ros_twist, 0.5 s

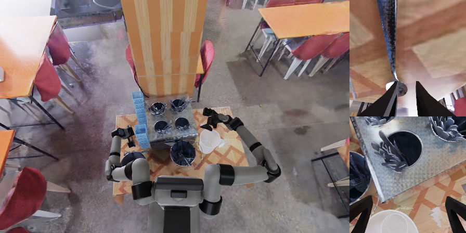R 464 -160 334, 20 69 -70, 97 -23 5, 89. L 476 395 40, 34 11 -93, -43 90 -5, 21. Camera -121 23 1398, 50 0 -87, 4 -100 2

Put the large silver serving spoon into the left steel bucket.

right_twist: {linear: {x: 0.000, y: 0.000, z: 0.000}, angular: {x: 0.00, y: 0.00, z: 0.00}}
right_gripper: {position: 0.090}
left_twist: {linear: {x: -0.004, y: -0.029, z: -0.011}, angular: {x: 0.00, y: -0.01, z: -0.01}}
left_gripper: {position: 0.021}
